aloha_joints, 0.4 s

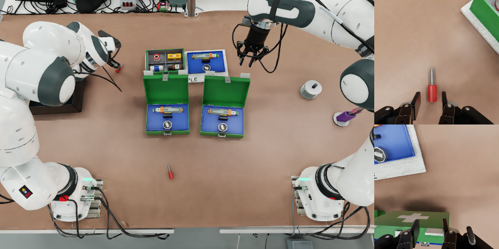R joints 36 23 -15 -100 24 105 18, 500 -230 191, -36 17 -92, -14 -98 -12, 39. L joints -44 31 30 -124 -54 157 64, 592 409 49, 21 -14 -97, -57 -82 0, 35. Camera -99 25 1034, 35 1 -94, 0 -100 -1
[-0.769, 0.534, 0.530, -2.161, -0.935, 2.745, 1.122, 0.39, 0.630, 0.410, -0.269, -1.738, 0.418, 1.832, 0.322, 0.44]

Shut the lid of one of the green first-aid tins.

[-0.769, 0.534, 0.530, -2.161, -0.935, 2.745, 1.122, 0.40, 0.641, 0.419, -0.265, -1.797, 0.432, 1.891, 0.305, 0.00]
